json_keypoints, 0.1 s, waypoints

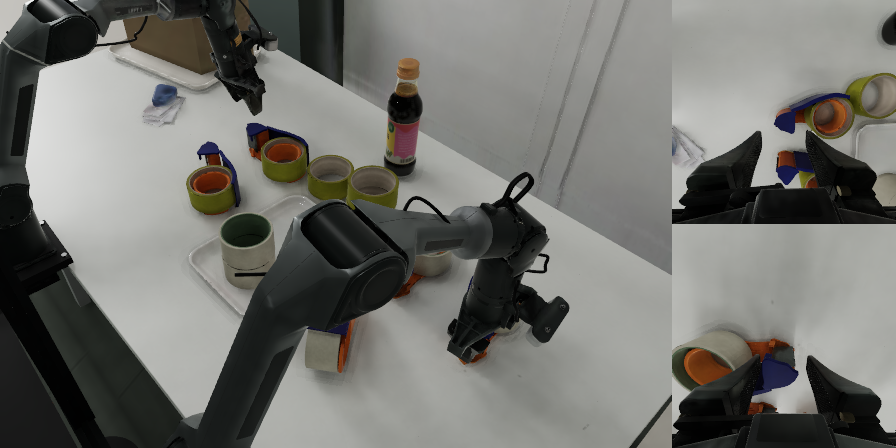R 410 -339 50, 1 5 -100, -99 -17 -2, 59. L 469 296 124, 21 -1 -98, -6 -100 -1, 58. Camera -74 -582 749, 48 54 -69, 75 -66 0
{"right": {"points": [408.5, -344.6, 170.3, 448.8, -332.2, 51.2, 371.2, -345.4, 49.6]}, "left": {"points": [444.5, 296.8, 241.6, 466.8, 257.3, 123.9, 471.4, 334.8, 124.4]}}

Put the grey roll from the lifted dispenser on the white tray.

{"right": {"points": [408.4, -343.5, 169.9, 423.7, -336.5, 50.7, 404.1, -340.1, 49.6]}, "left": {"points": [444.4, 296.6, 241.7, 467.0, 257.1, 123.9, 471.7, 335.2, 124.6]}}
